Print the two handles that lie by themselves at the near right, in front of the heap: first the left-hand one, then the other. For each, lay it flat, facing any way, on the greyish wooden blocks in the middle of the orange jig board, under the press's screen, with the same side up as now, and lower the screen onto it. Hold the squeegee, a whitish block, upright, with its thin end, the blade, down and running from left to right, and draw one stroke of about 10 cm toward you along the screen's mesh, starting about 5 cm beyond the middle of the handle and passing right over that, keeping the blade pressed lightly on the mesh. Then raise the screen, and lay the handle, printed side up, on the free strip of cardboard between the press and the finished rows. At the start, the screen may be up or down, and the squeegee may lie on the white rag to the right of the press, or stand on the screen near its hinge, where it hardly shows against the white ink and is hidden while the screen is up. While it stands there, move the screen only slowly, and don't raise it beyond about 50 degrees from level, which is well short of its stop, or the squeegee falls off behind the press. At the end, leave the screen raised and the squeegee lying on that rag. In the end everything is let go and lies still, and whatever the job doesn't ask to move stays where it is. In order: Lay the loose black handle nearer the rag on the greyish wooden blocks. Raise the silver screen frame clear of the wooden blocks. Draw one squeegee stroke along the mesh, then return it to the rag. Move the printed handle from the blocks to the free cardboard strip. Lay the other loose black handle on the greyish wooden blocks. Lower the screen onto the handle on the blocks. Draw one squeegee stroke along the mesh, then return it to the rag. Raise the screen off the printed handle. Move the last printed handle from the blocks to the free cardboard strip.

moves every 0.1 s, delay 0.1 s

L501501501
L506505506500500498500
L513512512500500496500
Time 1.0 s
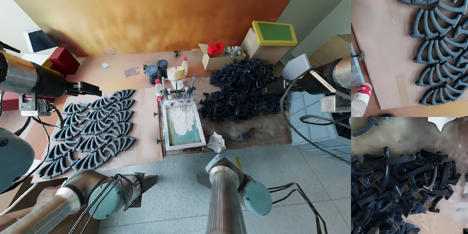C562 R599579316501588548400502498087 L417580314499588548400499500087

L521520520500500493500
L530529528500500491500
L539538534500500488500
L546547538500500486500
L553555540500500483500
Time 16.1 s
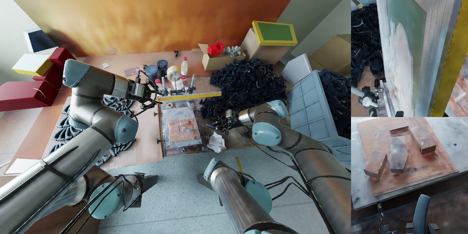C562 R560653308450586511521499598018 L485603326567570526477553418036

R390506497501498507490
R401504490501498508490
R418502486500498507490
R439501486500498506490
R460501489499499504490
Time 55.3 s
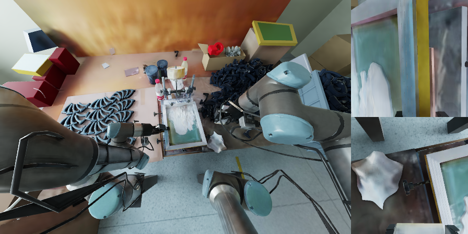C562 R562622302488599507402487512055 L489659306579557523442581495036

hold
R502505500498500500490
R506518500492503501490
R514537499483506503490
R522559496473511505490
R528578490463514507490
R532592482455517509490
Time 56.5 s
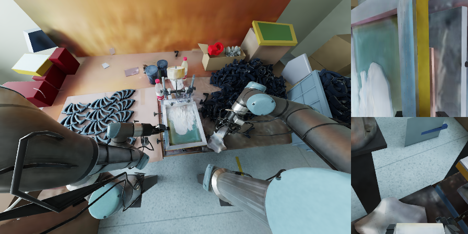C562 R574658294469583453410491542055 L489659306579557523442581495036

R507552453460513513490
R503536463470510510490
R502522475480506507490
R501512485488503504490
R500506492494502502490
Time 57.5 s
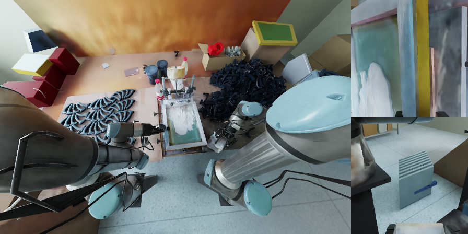C562 R576674280452552429417500556055 L489659306579557523442581495036

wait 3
R500504500
R500508500
R500512500
R500514500
R500516500
R500516500
R500513500500500500522
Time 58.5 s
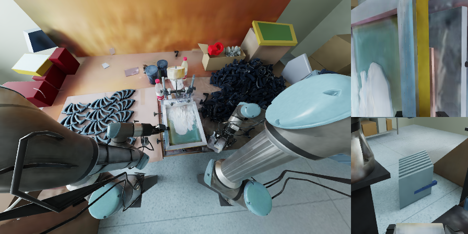C562 R576677280452552429417500556055 L489659306579557523442581495036

R500509500500500500522
R500505500500500500522
R501503501500500500523
R501501501500500500518
hold
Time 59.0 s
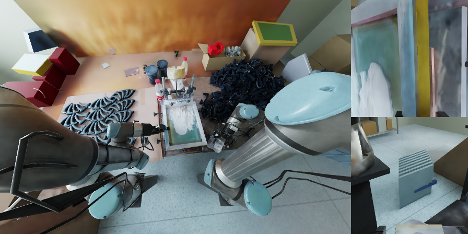C562 R576680280452552429417500556076 L489659306579557523442581495036

hold
hold
hold
hold
hold
hold
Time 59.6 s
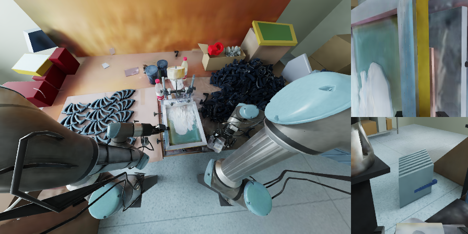C562 R576680280452552429417500556077 L489659306579557523442581495036

hold
R501495501
R502489503
R503484505
R504480507
R505478508
R504481507
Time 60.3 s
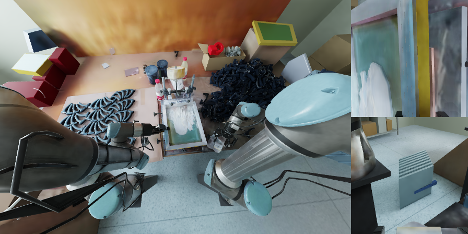C562 R577676281452551429417500556077 L489659306579557523442581495036

R503485506502498501500 L499498500
R501488506503497501500 L499495499498499500500
R499489507506495502500 L499489498496497498500
R498488509508493503500 L499482498495495495500
R497485512511490505495 L499474498494493492500
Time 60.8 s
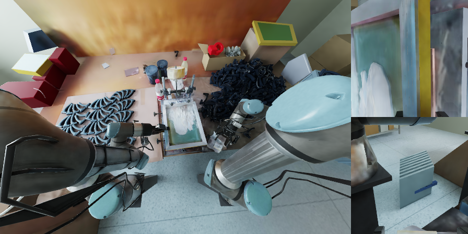C562 R577672283453553429416498555077 L489658306579558522442581494036

R496483514514488506495 L499468498492491490500
R494479518517485507491 L498460499490488488500
R493476521520483508491 L498454501489486487500
R493473523522482509492 L498449503488484486500
R492472524523481509492 L497447505487482486500
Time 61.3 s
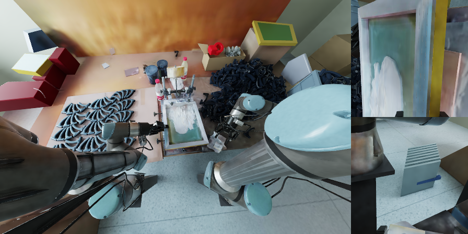C562 R576667287458560432410485542071 L488649305582552525452585481036

R492471524524480510492 L497447508485481486500
R492471525524480510493 L497446510485480487500
R492471525524479510492 L498447513484481491500
R492471525524479510493 L498447515483482495500
R492470525524479510492 L498448517482484499500
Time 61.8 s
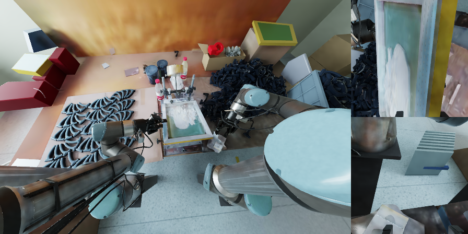C562 R574658295465572441407469518061 L487634308582546534468586459036

R492470525524480510493 L497449519482485502500
R492470525524480510492 L496451521481486504500
R492470525524480510493 L496451523481486506500
R492471526524480509493 L495453525481487507500
R491471526524480509493 L495454526481487508500
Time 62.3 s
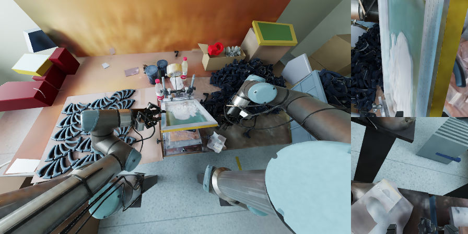C562 R572650302468582453410458489052 L487620314575555536475575439036

R492472524523481509493 L495458526482490507500
R492474523521482508494 L495461525482492506500
R493477520518484507495 L496466523484495503500
R494480517516486506495 L496471521486496501500
R495484514513489505500 L497477517488498500500
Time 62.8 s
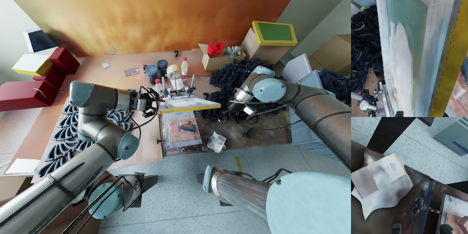C562 R570642309468589466418456463044 L486608322567567532476560424036

R496487511510491504500 L498482514490499499500
R497491507507494503500 L498487510494499499500
R498494505504496502500 L499491506496500500500
R499497503503498501500 L499494504
R500498502 L499496502
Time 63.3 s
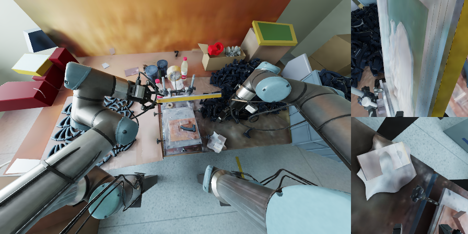C562 R569638312468590472424457452042 L485604326567569526477553418036

L499497501
L500498500
hold
hold
hold
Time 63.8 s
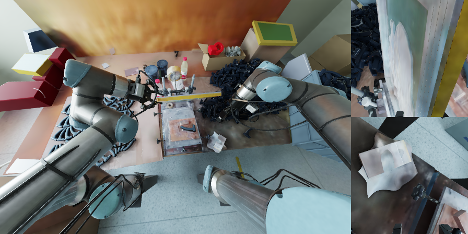C562 R569638312468591473424458450042 L485603326567570526477552418036

hold
R496503500501499501500
R487508502505496503500
R472515504512490506500
R455523505520484509500
R439528504527478512500
R426531501533473514500
R417531495537469515500
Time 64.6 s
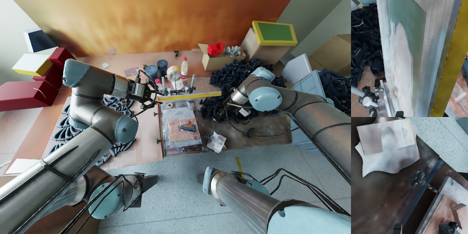C562 R559643314464592482433461436042 L485603326567570526477553418036

R413527489539466516500
R414522482539466515500
R421517477537468514500
R432512476532472512500
R449507479525479509500
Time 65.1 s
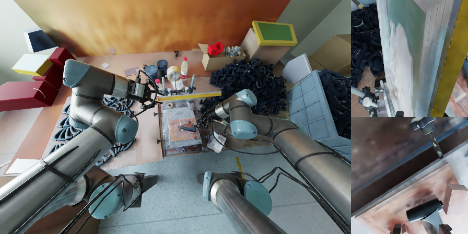C562 R535651311452588504464485408042 L485603326567569526477553418036

R467504484516486506500
R481502490510492503500
R490501494505495502500
R495500497502498501500
R497500499
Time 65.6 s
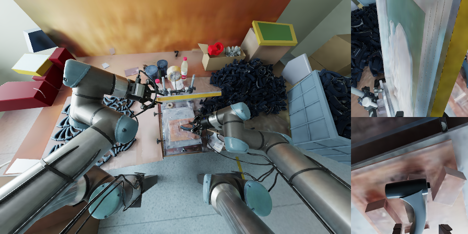C562 R525652307446583512479500402042 L485603326567570526477552418036

hold
hold
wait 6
R499504501
R498508501
R496512501
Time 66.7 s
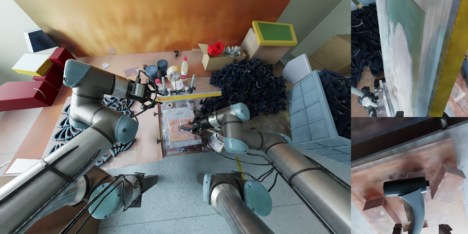C562 R524652306445583511479500402042 L485603326567570526477552418036

R495516500
R494517500
R494518500
R494518500
R494518500
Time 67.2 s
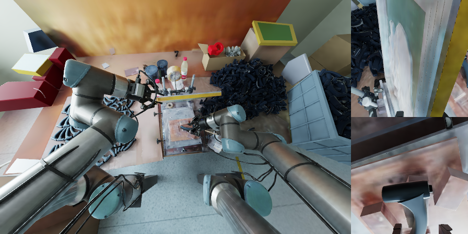C562 R522657307445583512479500402042 L485603326567570526477552418036

R495514499500500500460
R497510499500500500460
R498506499500500500460
R499503499
R500502499500500500471
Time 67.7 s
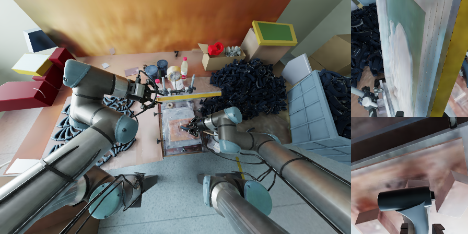C562 R521660307445583512479500402023 L485603326567570526477552418036

R500501499500500500481
R500501499500500500481
R500501499500500500481
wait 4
R500490499
R500479499
R485466487500508500490
R470455477500516500490
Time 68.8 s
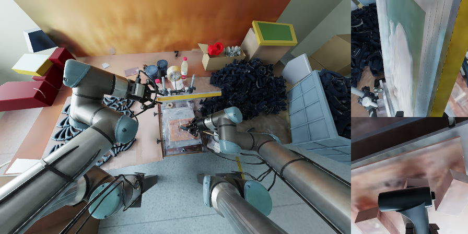C562 R521659307445583512479500402018 L485603326567570526477552418036

R456449466500523500490
R447446458500528500490
R457458465500523500490
R455457463501524501490
R453455462501525501490
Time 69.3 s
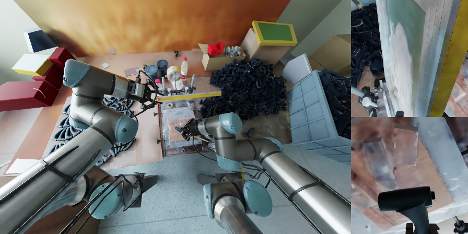C562 R509645298450583523458500409018 L485603326567570526477552418036

R448451458501528501490
R443446456501530501490
R455456465501524501490
R454455464501525501490
R452454462501526501490
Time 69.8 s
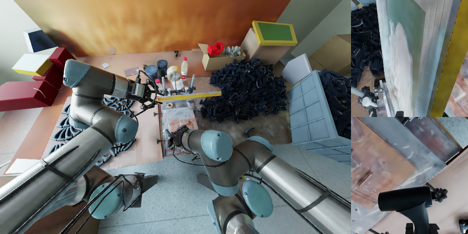C562 R494632286458584536435500424018 L485603326567570526477552418036

R462463470501520501490
R473473478501514501490
R484484487501508501490
R492491493500504501490
R496496497
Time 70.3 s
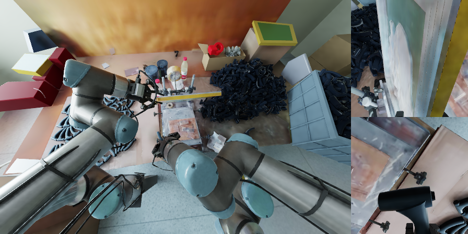C562 R484622279465583543422500437018 L485603326567570526477552418036

R498498499
hold
hold
hold
hold
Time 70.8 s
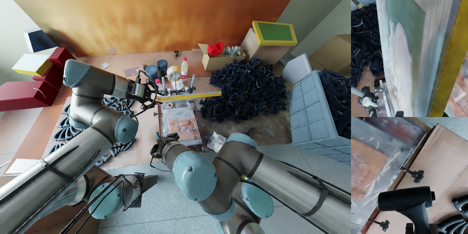C562 R483621278465583544421499438018 L485603326567570526477552418036

R498502502
R490508507500501499490
R477517514500502499490
R462529521500504499490
R447543526500506500490
R435559529500507500490
R427574528500508500490
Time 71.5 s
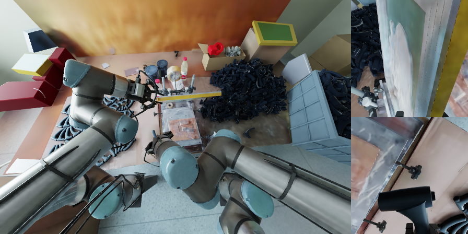C562 R474629284467583545419500441018 L485603326567570526477552418036

R424588524500508500490
R426598518500508500490
R432602511500508500490
R442599505501507500490
R454588500501506500490
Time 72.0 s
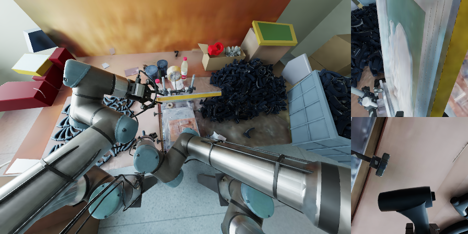C562 R452656290471583547415500448018 L485603326567570526477552418036

R467568498501505500490
R480545497501503501490
R489527498
R494514499
R497507499
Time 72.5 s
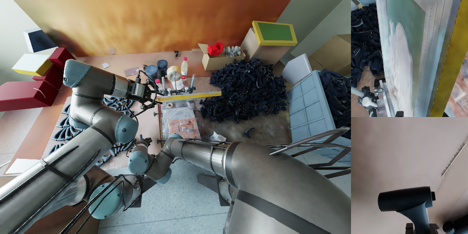C562 R444672290473583549413500451018 L485603326567570526477552418036

R498503499
hold
hold
hold
hold
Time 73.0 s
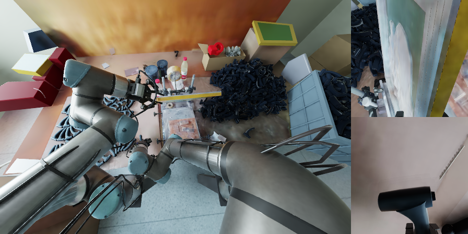C562 R443673290472583549413500451018 L485603326567570526477552418036

hold
R501505501
R501510501
R501515501
R501518500
R501520500
R501521500
R501516500500500499523
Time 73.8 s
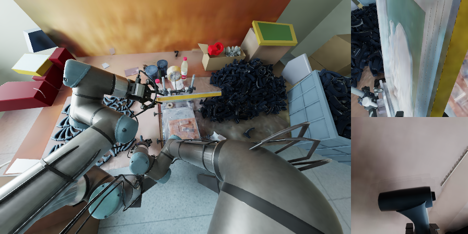C562 R443677290472583549413500451018 L485603326567570526477552418036

R501512500500500499523
R501507500500500499523
R501504500500500500523
R500502500500500500516
hold
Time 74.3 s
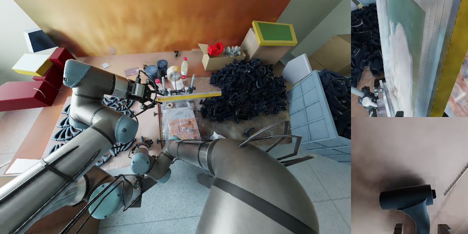C562 R444680290473583549413500451041 L485603326567570526477552418036

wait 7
R500484500
R500469500
R518456492496499498500
R535448484493498496500
R552445477490497494500
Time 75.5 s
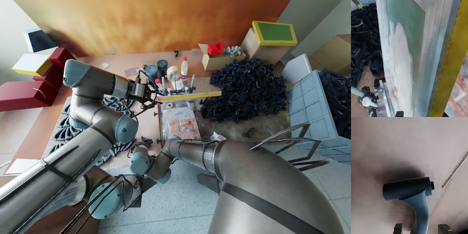C562 R445674289473584548413500451041 L485603326567570526477552418036

R564444471489496493500
R552458477491497494500
R555458475491497494500
R557457474490497494500
R546466479492497495500
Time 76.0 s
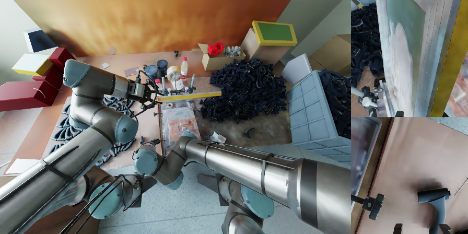C562 R460660282477589539414501448041 L485603326567570526477552418036

R533475485494498496500
R520485491497499498500
R510492495
R505496498
R502498499
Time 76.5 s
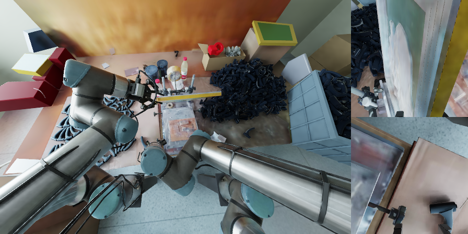C562 R470653278480592533415501447041 L485603326567570526477552418036

hold
hold
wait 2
R502500503
R511497511499500498500
R525494523499500497500
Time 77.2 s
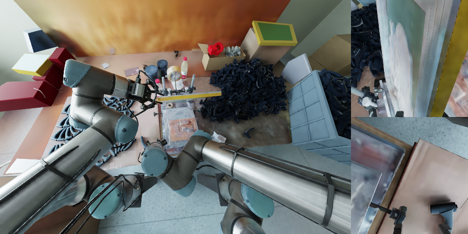C562 R470653278480592533415501447041 L485603326567570526477552418036

R543490535498500495500
R561486546497499493500
R580483553496499492500
R597480556495499491500
R612479554494499491500
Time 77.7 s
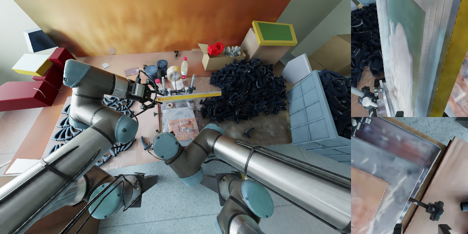C562 R484650289485594531416504446041 L485603326567570526477552418036

R623478547493499491500
R597484533494499494500
R600485524494498495500
R603486514493498496500
R610486506493498497500
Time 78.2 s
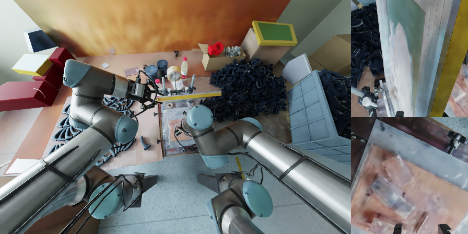C562 R517644302492597525417508445041 L485603326567570526477552418036

R613487496492498498500
R609489487493498499500
R600491479493498501500
R587494474495499502500
R574496471496499503500
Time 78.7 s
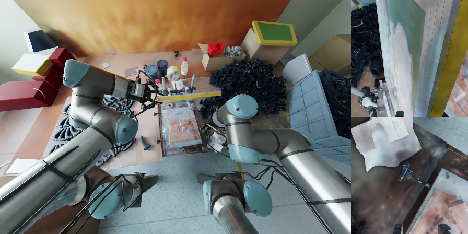C562 R550640301494598517418505443041 L485603326567570526477552418036

R560498472497499503500
R547499474498499503500
R535500478499499503500
R524501484
R514501490
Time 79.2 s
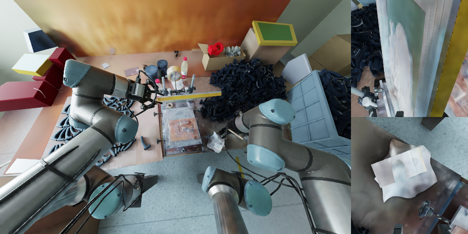C562 R567639293491599514419501442041 L485603326567570526477552418036

R508501494
R504500497
R501500498
hold
hold
